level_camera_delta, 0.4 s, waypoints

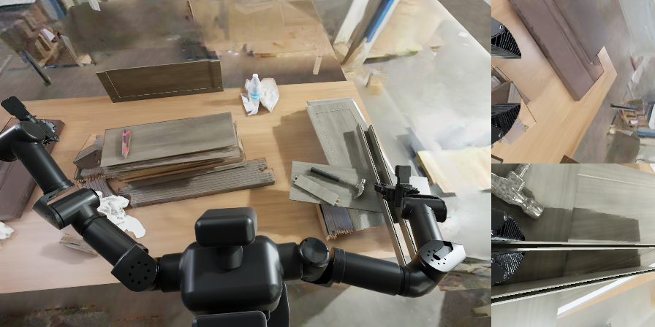R 596 1101 597, -1 74 67, 100 0 1, 12. L -832 804 690, -59 64 49, 64 0 77, 55. Camera 1289, -2 83 55, 100 2 0

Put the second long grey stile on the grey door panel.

R501510500500500500488 L500500500500500500501
